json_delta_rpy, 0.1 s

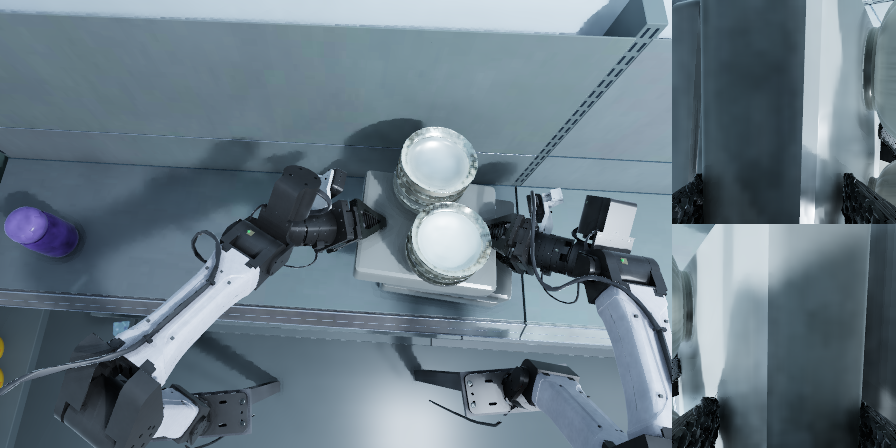R 266 -237 177, 45 72 -53, -19 -50 -84, 65. L 297 -41 183, 13 -83 -54, -3 -55 84, 63. Camera 73 28 898, 31 -2 -95, -7 -100 -1

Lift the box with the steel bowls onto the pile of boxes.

{"right": {"position": {"x": -2.3, "y": -11.7, "z": -4.3}, "grip": 0.59}, "left": {"position": {"x": -1.6, "y": -11.8, "z": -4.7}, "grip": 0.56}}
